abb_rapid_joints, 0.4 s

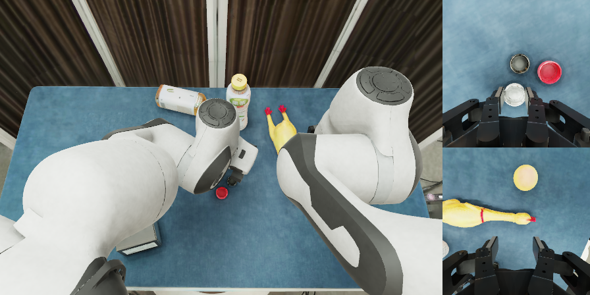R joints -3 -10 5 -145 1 135 32, 443 -231 196, 0 0 -100, -97 -25 0, 47. L joints -26 27 -2 -124 2 151 40, 493 -18 27, 0 0 -100, -91 42 0, 29. Camera 210 -29 873, 38 1 -92, 1 -100 0
T_ROB_R: MoveAbsJ [-2.9,-10.0,5.4,-145.0,1.3,134.9,32.2], vmax, fine, tool0;
T_ROB_R: g_MoveTo 47.2;
T_ROB_L: MoveAbsJ [-25.8,27.5,-2.2,-124.3,2.4,151.5,39.9], vmax, fine, tool0;
T_ROB_L: g_MoveTo 29.1;

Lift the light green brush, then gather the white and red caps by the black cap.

T_ROB_R: g_MoveTo 47.1;
T_ROB_L: g_MoveTo 47.2;
